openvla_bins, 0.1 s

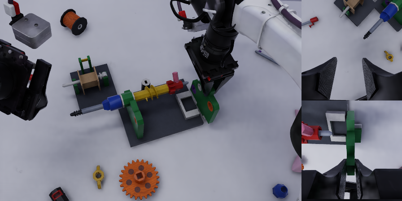R 133 -29 703, -9 44 90, 93 -29 23, 13. L -220 -12 564, 25 -14 96, 89 43 -17, 46. Camera 706, 5 -47 -88

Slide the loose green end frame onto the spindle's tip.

128 128 129 128 128 128 0 128 128 128 128 128 128 134
